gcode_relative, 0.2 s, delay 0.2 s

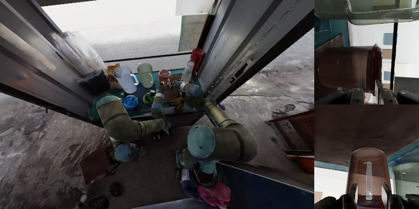R 650 -35 975, 67 54 -50, -63 78 0, 40. L 625 47 987, 98 -9 -18, 18 -2 98, 18. Camera 63 11 1654, 44 9 -89, 10 -99 -5

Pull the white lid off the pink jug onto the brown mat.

T1 G91 G1 X14.6 Y13.0 Z-8.9 A0.0 B-0.1 C0.3 S39.8
T2 G91 G1 X0.0 Y0.0 Z0.0 A0.0 B0.0 C0.0 S17.8
